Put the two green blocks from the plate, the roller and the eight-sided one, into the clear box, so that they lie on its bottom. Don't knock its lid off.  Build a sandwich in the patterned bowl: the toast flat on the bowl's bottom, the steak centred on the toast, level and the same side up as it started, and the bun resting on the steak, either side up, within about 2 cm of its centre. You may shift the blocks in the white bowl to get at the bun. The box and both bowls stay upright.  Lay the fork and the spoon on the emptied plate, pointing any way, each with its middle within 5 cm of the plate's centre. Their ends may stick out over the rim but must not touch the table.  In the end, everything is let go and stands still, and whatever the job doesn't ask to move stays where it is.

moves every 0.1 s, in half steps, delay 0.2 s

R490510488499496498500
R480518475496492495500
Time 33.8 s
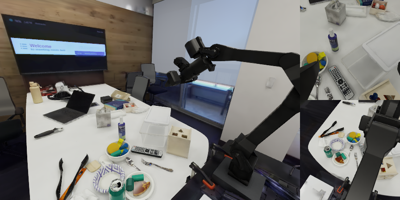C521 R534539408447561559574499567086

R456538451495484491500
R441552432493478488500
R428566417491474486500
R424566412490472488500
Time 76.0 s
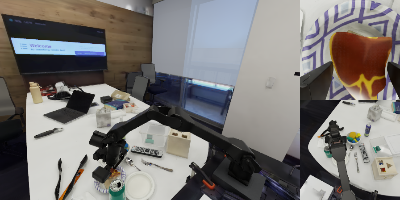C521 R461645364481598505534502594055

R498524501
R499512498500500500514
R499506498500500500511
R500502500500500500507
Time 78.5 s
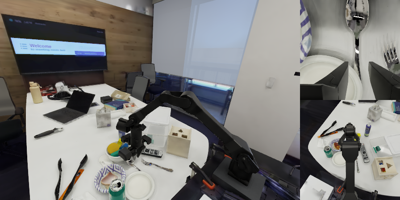C521 R491638385498600502566500576022

R497538503500498500500
R498558504
R498568501499496498500
R498558501
R498544501
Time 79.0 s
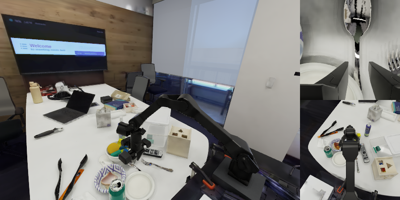C521 R490648386498600502565499576022

R498530501
R498520501
R500510500500500500478
R500504500500500500478
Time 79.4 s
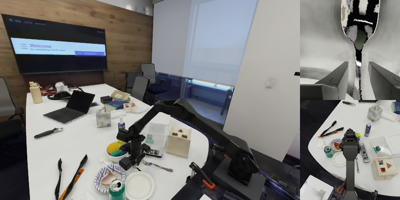C521 R490655386499600502564499577022

R500502500500500500492
R500502500500500500495
R500500500500500500495
R500500500500500500495
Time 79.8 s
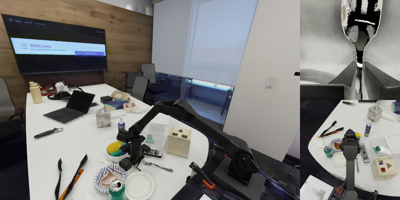C521 R490655386499600502564499577006

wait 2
R507498499500480500495
R513494497502460499495
R517496496502454499495
R517496496502458499495
R512484495502476499495
R506470498500492500495
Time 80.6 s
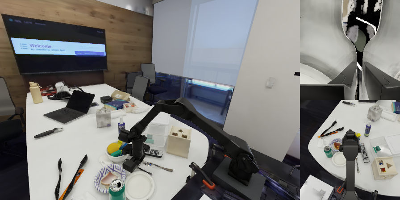C521 R493654385499600502541499591006

R508448491498512501495
R513434479498522501495
R520446452496558501495
R520462427493586501495
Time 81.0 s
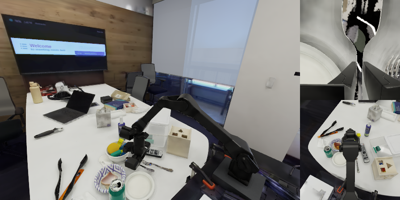C521 R495645384499600502544499590006

R523480416492602499495
R519486417492604499495
R519494419492602496495
R517496423492598496495
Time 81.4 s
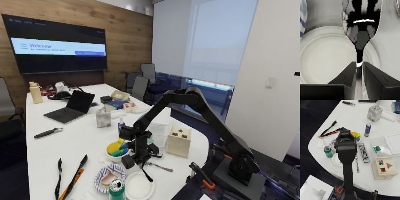C521 R499640368500600498589501545006

R513514447496564498495
R508530472497536500495
R501522492500510500495
R500508497
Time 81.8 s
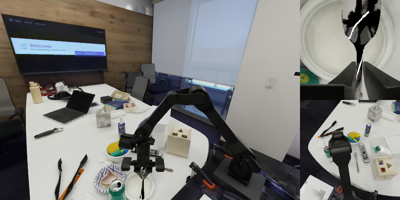C521 R502642357500600495600500499006

hold
hold
hold
R500512500500502500495
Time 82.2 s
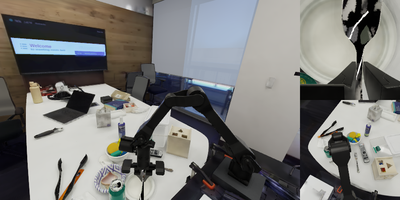C521 R502643357501600495600499497006

R500526497
R502536499
R502538499
R502530499
R500520500
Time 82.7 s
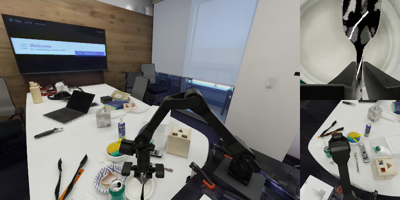C521 R502649357501600495600499496006

R500510500500502500514
R500504500500502500512
R500500500500502500511
hold
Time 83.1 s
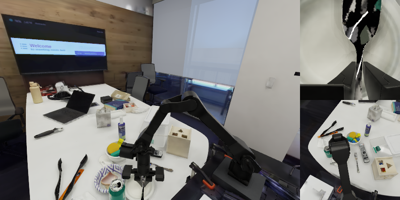C521 R502652357500600495600499495022

hold
hold
R498482501500498500500
R497464503500496500500
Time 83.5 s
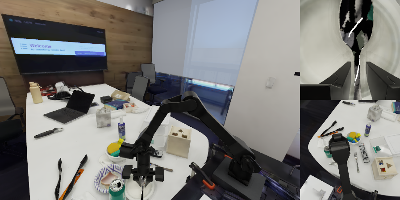C521 R502652357500600495600499495016

R508446519501470502500
R520438533503444500500
R534454560502420499500
R543474576502410496500
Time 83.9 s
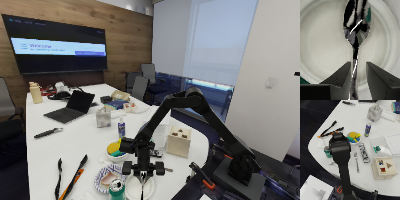C521 R503642360500600496599500514016

R550488588502406496506
R549492590500404497506
R548496583499410496500
R547498581499414496500
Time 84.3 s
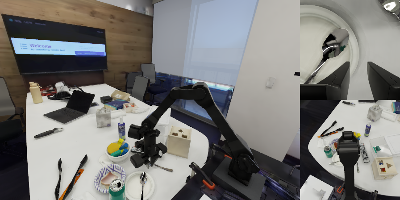C521 R512638376504600497571499571022

R533498558499438498500
R521498537499460498500
R508500516499484498500
R502500506500494500500
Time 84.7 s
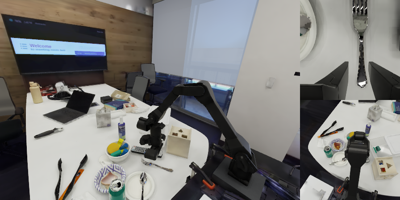C521 R519638389505600498532500595022

hold
hold
hold
hold
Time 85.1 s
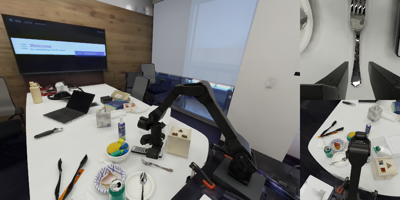C521 R519638389506600498530500596022

R503518500503500503500
R504536499505500506500
R506558498505500506500
R507572499505498506500
R506562501
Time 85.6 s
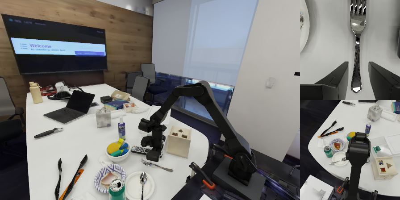C521 R520644389502600501530499595022

R503546500
R498528501
R500520500
R498510501502500499479
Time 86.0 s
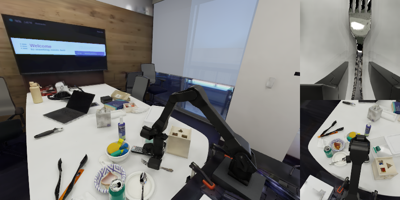C521 R521654389501600502530498596022

R501506502502500499479
R500502500500500500492
R502502499500500500494
R502502499500500500494
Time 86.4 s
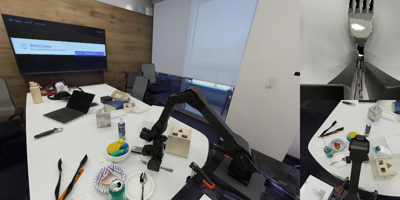C521 R520655389501600503529497596007

R503502500500500500494
R502500499
R499484498500502500494
R497466500500504500494
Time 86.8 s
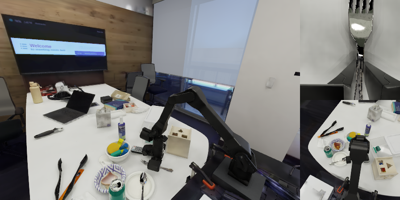C521 R520655389501600503529497596007

R484440487500526503494
R474424472498546501494
R450420443498572501494
R432422421497588503494
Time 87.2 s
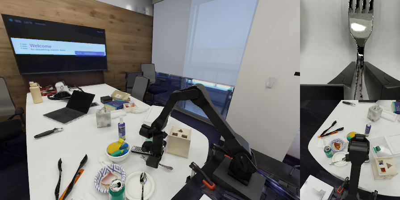C521 R518645387501600503545497589007

R418448407500598503494
R416472406498600501494
R423504413498594501494
R429524418498590501494
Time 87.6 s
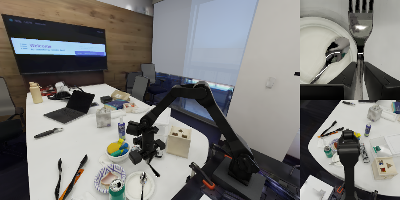C521 R503634370502600501589498545007

R453538450498560501494
R478540474497534500494
R495524494499512498494
R497506497
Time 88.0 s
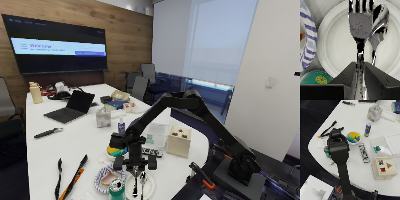C521 R493641359503600499600497502007

hold
hold
hold
hold
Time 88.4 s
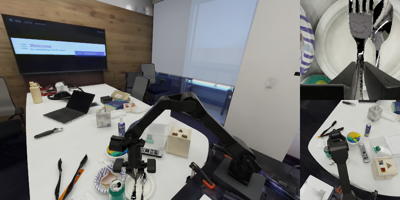C521 R493642358503600499600497499007

R491510502498492501494
R484522503498482501494
R488534502498486501494
R497538500
R503532500
R502522499
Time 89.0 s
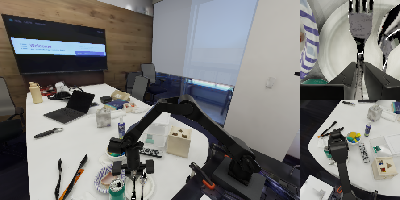C521 R491648359502600499600498508007

R502512499500500497515
R500506500500500500515
R500502500500500500514
hold
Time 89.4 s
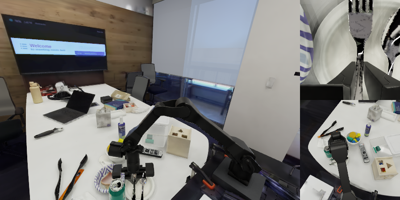C521 R491650359503600499600497508024

hold
hold
hold
R498480501501498502500
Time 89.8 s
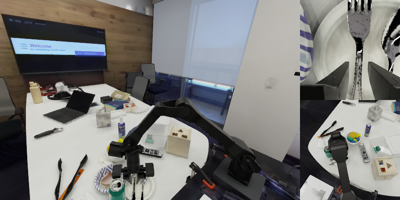C521 R491650359503600499600497508020

R497460503501496502500
R477438529512470508500
R461428556521446516500
R438438588532428520500
R422454606537422519500
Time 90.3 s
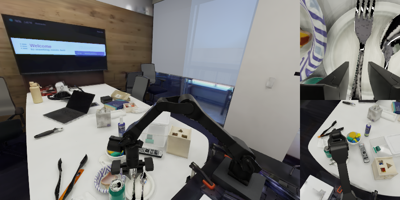C521 R487640364497600506597502526020

R417468616541422515540
R417472616543424511540
R423476611546432506540
R425476607547438503523
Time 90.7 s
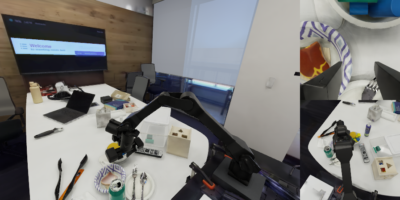C521 R471633386476594524569499572056

R445484577534454500510
R464488551523470499500
R484496521511488501500
R494500505504496499500
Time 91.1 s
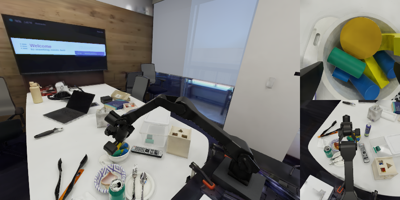C521 R459630403464586536541480589078

hold
hold
hold
hold
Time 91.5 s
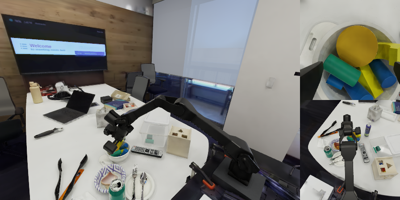C521 R459630404464586537539478589078

R492518509501504502500
R483534517500508503500
R476552528500510503500
R473560530500508503500
R479552528
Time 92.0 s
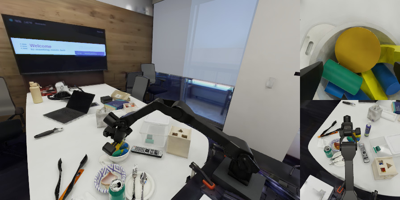C521 R456636406464585538543479588078

R483540520
R487524513
R492516509
R497510503500502500483
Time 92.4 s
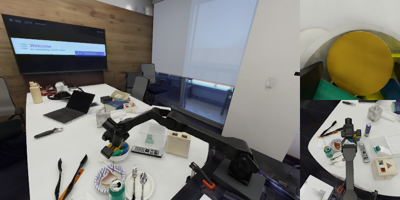C521 R452645411464585539546479586078

R500504500500500500483
R501502502500500500493
hold
hold
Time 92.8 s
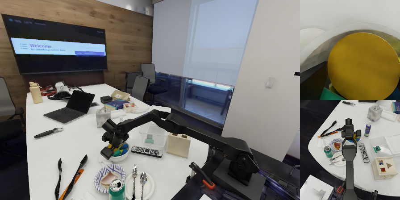C521 R452646411464585540546479586066

hold
R500484497500500500506
R502468496
R507442484493502501500
R511426470487502500500
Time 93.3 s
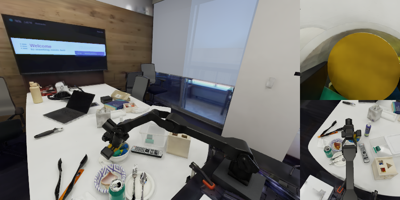C521 R453644411465585539546479586066

R517442423475504495500
R520462387468506493500
R523488361464506491500
R523502361467506491500
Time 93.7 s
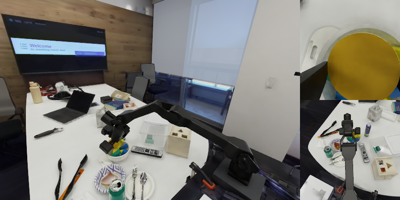C521 R456632397469591527548490587066

R519510372468508490500
R518514381468508490500
R513522424479504494500
R505530465489502499500
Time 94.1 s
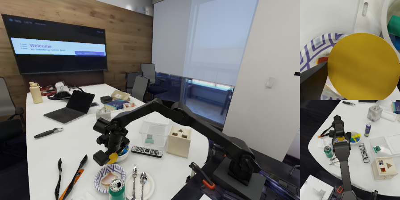C521 R460634371476597508552506585066

R499520493
R499506498
R497496500
R497496500
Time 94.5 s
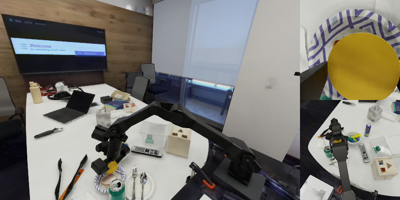C521 R461638367478597503553510584066

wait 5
R499516496
R501534489500502500500
R501546492
R502548499
R500536500
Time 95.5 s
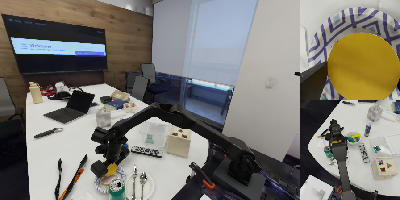C521 R461643365477597503554510584066

R498524501
R500512500500500500514
R501506502499500498510
R500502500500500500505
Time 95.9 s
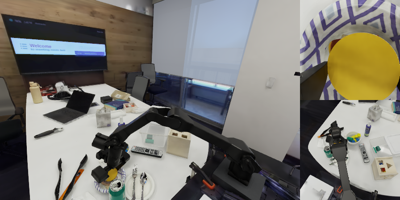C521 R461648365477597503554510583070

hold
hold
hold
hold
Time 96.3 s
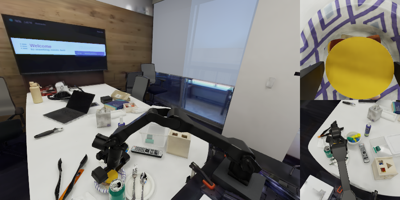C521 R461648365477597503554510583075

R498484501
R497468500
R500438500500500503500
R504418499499500506500
R519394497502500509500
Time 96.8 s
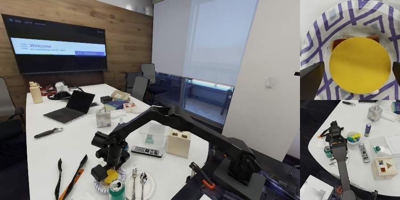C521 R460642365477597503554510583075

R527382495503500513500
R532386494503500513500
R529392494503500513500
R520422493502500512500
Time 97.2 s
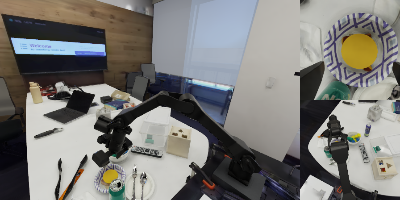C521 R464619365469595504553514583075

R516452497501500507500
R507482499
R502494499
hold
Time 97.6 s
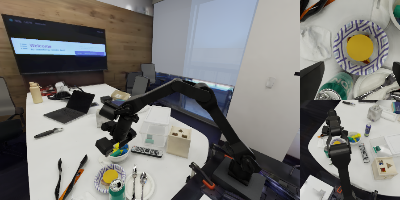C521 R467608364464593505553516584075

hold
hold
hold
hold
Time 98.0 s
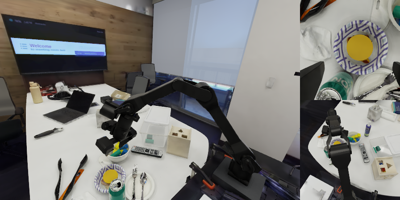C521 R467608364464593505553516584075

hold
hold
hold
hold
